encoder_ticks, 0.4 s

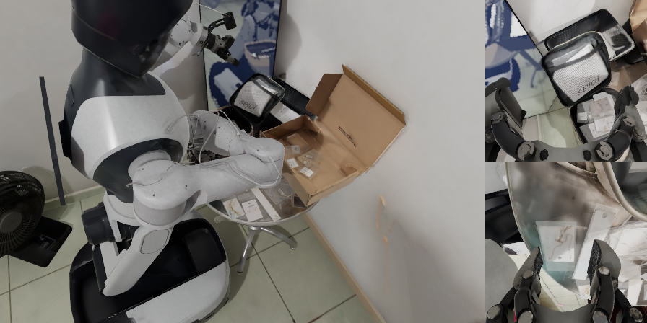R joints -7 -92 -24 -100 -9 29 67, 197 88 43, 1 6 -100, 98 -19 -1, 63. L joints 81 -51 -111 -125 36 -3 -75, 456 348 320, 79 -21 -58, -26 -97 1, 120. Camera 13 -621 1032, 26 54 -80, 90 -44 0
1973,998,1779,916,1942,2378,2816,63,2971,1468,780,622,2454,2011,1198,120

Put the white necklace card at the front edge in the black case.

1969,995,1756,915,1944,2388,2806,64,2971,1468,780,622,2454,2011,1198,120
